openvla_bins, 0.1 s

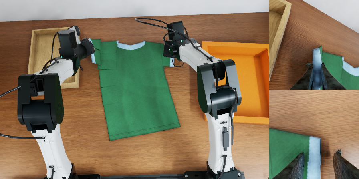R 179 -179 1019, 7 -16 98, 99 10 -6, 34. L -198 -196 984, 22 -46 86, 85 -35 -41, 11. Camera 903, -2 -37 -93

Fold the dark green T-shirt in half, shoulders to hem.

128 128 128 128 128 128 88 128 128 128 128 128 128 0
